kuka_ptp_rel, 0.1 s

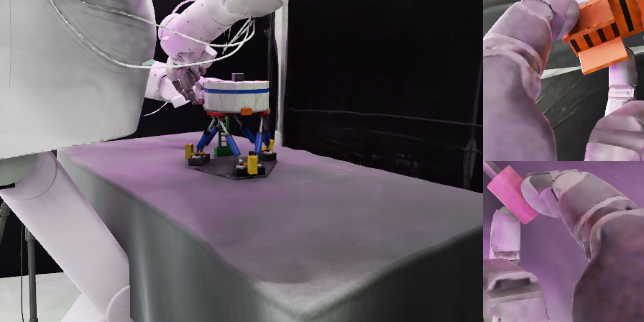R joints 95 -10 -16 97 -132 25 -8, 397 161 168, 52 -3 -85, -33 -93 -17, 11, tips -45 -88 191, -45 -106 192, -27 -78 95, -8 -80 90, 11 -87 79. L joints 50 -46 38 67 -55 38 19, 480 146 196, -35 -94 -7, 86 -29 -41, 30, tips -50 76 193, -51 118 195, -30 81 94, -8 84 90, 10 90 79. Camera -225 -891 267, 58 78 -22, 80 -60 0

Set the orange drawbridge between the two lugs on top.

R: PTP_REL {A1 0.14, A2 0.03, A3 -0.16, A4 -0.34, A5 0.12, A6 -0.33, A7 0.14}
R: GRIP(0.0)
L: GRIP(0.0)
